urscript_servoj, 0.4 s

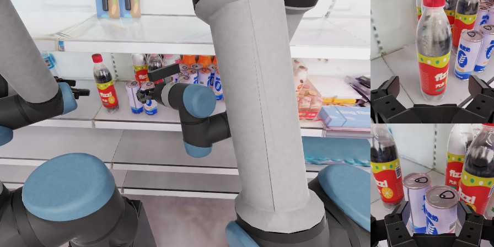R joints -153 -54 137 -241 -77 -5, 410 189 130, 70 61 -37, 66 -76 0, 60. L joints -144 -73 142 -188 -147 56, 382 417 147, 71 -53 -47, -59 -80 0, 85. Camera -151 39 501, 73 3 -69, 5 -100 1
servoj([-2.6767, -0.9499, 2.3986, -4.2015, -1.3385, -0.0943]) # right
rq_move(75) # right
servoj([-2.5142, -1.2777, 2.4724, -3.2755, -2.5728, 0.9788]) # left
rq_move(0) # left

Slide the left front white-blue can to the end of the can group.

servoj([-2.7229, -1.0247, 2.5449, -4.3335, -1.4183, -0.0522]) # right
rq_move(76) # right
